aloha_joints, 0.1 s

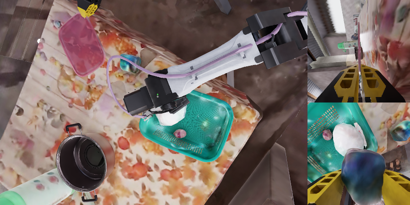R joints 144 125 116 -66 1 -14, -389 58 -75, -19 16 -97, 39 92 7, 63. L joints 121 127 40 79 -63 84, -332 493 -127, -100 -7 -7, 7 -1 -100, 2. Camera -211 -134 696, -28 27 -92, 47 -80 -38
[2.116, 2.210, 0.694, 1.373, -1.096, 1.462, 0.02, 2.511, 2.188, 2.026, -1.156, 0.017, -0.238, 0.67]

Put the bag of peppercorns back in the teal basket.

[2.116, 2.210, 0.694, 1.373, -1.096, 1.462, 0.00, 2.628, 2.142, 1.954, -1.166, 0.108, 0.293, 0.56]
